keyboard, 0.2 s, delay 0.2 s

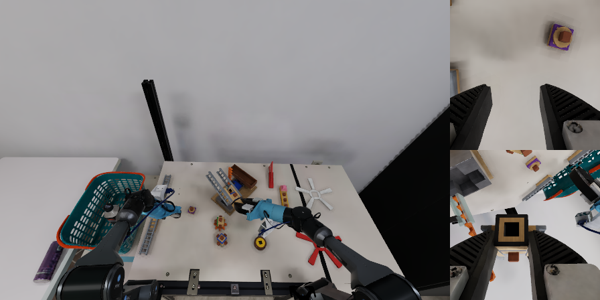R 80 685 370, -75 46 47, -65 -43 -62, 31. L -214 777 354, 20 96 22, 98 -19 -3, 47. Camera 853, 2 71 70, 100 -3 0

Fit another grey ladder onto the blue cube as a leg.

R> x31 L> a17 f1 s2 k2 e1 j2 x1
